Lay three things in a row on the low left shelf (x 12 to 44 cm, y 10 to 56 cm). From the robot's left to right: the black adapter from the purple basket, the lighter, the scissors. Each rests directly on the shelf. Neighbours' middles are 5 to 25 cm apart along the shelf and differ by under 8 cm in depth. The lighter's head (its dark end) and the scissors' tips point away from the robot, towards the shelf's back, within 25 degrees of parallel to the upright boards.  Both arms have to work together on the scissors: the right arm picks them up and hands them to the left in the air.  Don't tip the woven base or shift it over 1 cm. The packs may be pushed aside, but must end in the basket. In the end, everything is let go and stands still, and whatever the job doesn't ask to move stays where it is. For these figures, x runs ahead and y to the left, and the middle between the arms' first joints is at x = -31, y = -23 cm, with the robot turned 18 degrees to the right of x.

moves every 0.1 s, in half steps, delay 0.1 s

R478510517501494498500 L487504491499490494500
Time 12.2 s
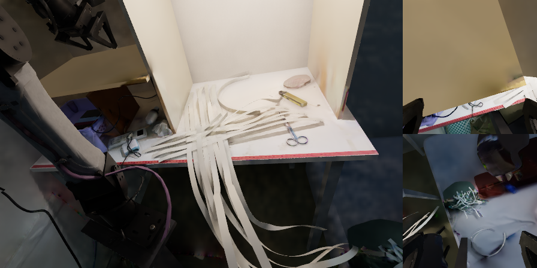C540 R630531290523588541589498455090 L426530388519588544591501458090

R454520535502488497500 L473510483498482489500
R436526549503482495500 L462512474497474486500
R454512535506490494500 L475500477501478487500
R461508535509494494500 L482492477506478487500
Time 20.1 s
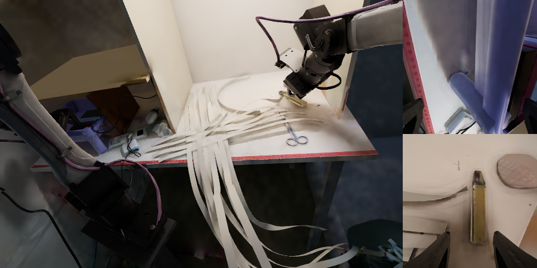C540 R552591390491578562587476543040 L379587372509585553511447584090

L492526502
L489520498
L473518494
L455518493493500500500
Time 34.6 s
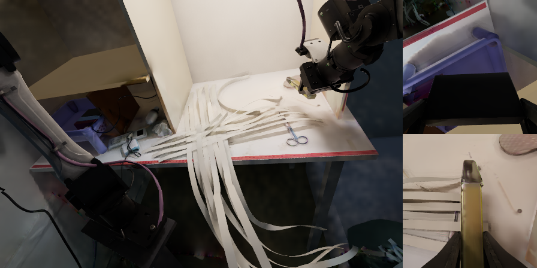C540 R550580371475576561597514522019 L356546375474594521421467552081

R447366471522506554490 L504458500477528535490
R455380478523504546490 L503464502481522530490
R452372479523504550490 L508464510480524532490
R449364479522506554490 L508468514476526537490
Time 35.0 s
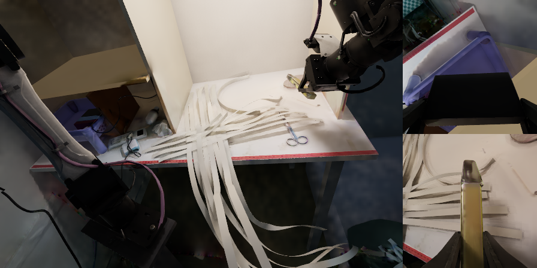C540 R546574364466571561594531516019 L358542376465592516433463564081

R444362472519508560490 L515472529473532542490
R442354472519508564490 L519476541474534545490
R439350480520508565490 L519486548473532547490
R440352486519508567490 L516494553473530547490
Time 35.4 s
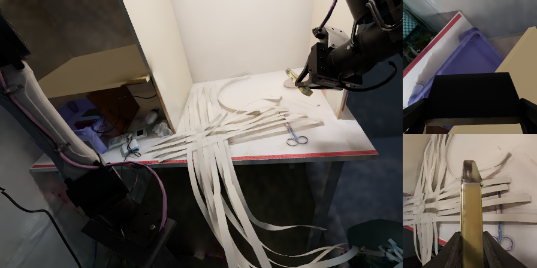C540 R541565357455564562585552508019 L364539382452587513453462580081

R442354491519508567490 L516498560473530549490
R442352494519508567490 L515498562473530549490
R443350497519508567490 L516498565475530550490
R443346497518506568490 L515496566475530550490
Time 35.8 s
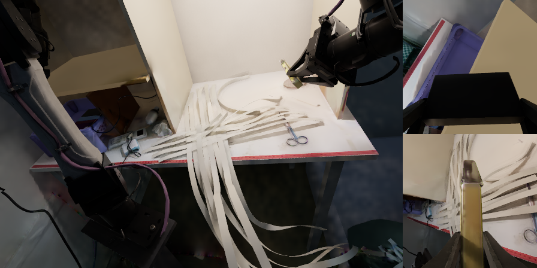C540 R535557354445554564569572499019 L371539392439578513477466591081

R444348498518506568490 L515500569475528550490
R446352496519506567490 L516504572473528549490
R436358497519508567490 L515510576471528550490
R424360497519508567490 L517518577469528549490
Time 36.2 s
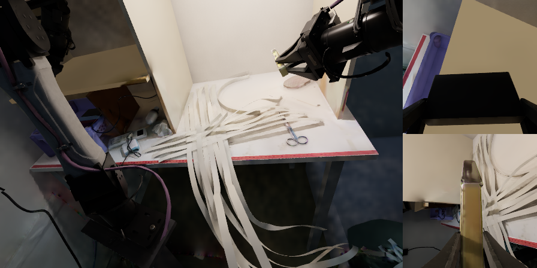C540 R528550354438541566548587490019 L377538403427566518500473596081

R412370504521508568490 L516522572469528549490
R407384512521512568490 L516522567471528550490
R438406515519510552490 L509538565473528549490
R469426516518508535490 L504554564473528549490
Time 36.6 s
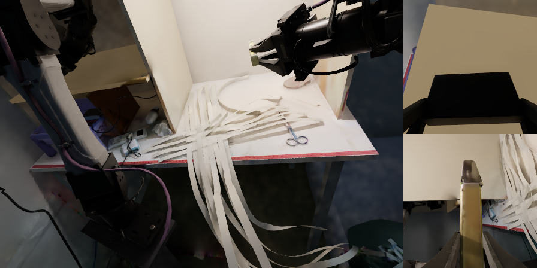C540 R513543353431526568524596488019 L382542412419554524521489597081

R496424514520508525490 L497546550481520538490
R503416514526506519490 L492532538490510527490
R502422511525504516490 L491516525500502519490
R502424508526502514490 L495514516501500513490
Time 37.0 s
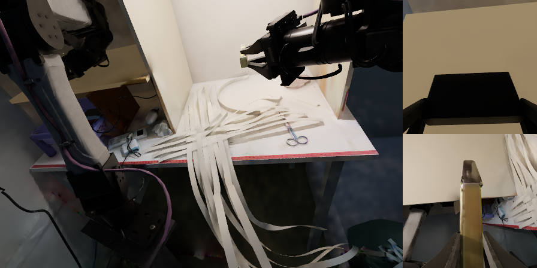C540 R512542354431523569519597486019 L382547417416546528531500595081

R500430507523502512490 L496520510501498510490
R501440506521502508490 L497518508499498509514
R501450503517502506490 L496516507499498509509
R502458501513500506490 L497516505497498508508
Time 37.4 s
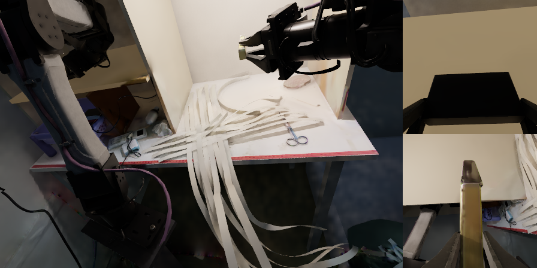C540 R512538355431517571515598492019 L382547418415544529532499595089

R501466498510500504490 L498520503497498505500
R501474498506500502490 L501520503497498505500
R502480497 L501516503
R501486498 L517488492500506493500
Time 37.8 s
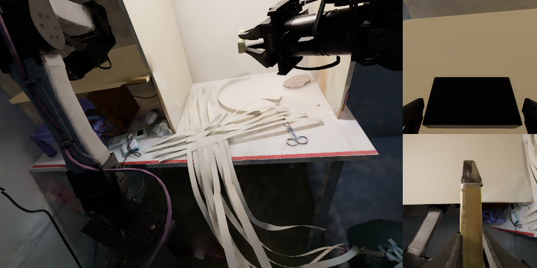C540 R512534355431513572514599495019 L381550418413542528531501595089

R501494498 L532458483505514482500
R500500500 L545436474506520475500
R500506500 L560428458512526467500
R500506500 L570430445516530463500
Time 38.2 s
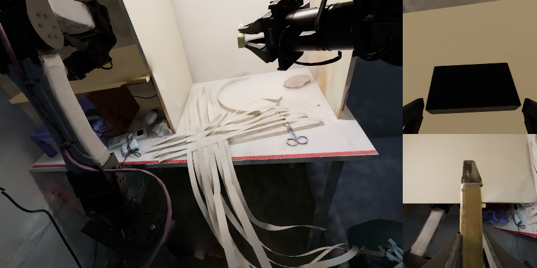C540 R512533355431512572513599496019 L386547415419548533537501593089

R500506500 L563452450515526465500
R500506500 L567480443509528463496
R500506500 L573500442506530461500
R500504500 L570506445505528463500
